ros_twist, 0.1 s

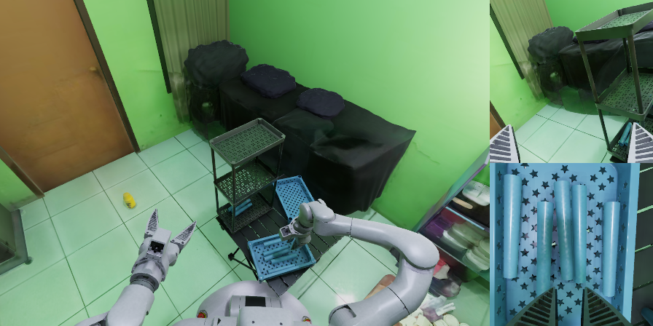R 423 -156 91, 9 6 -99, 93 36 10, 26. L 290 291 486, 94 -1 -34, -11 -96 -27, 119. Camera -125 59 1187, 70 2 -72, 5 -100 2

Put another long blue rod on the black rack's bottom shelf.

right_twist: {linear: {x: -0.026, y: -0.021, z: -0.003}, angular: {x: -0.04, y: 0.09, z: -0.06}}
right_gripper: {position: 0.028}
left_twist: {linear: {x: 0.000, y: 0.000, z: 0.000}, angular: {x: 0.00, y: 0.00, z: 0.00}}
left_gripper: {position: 0.119}
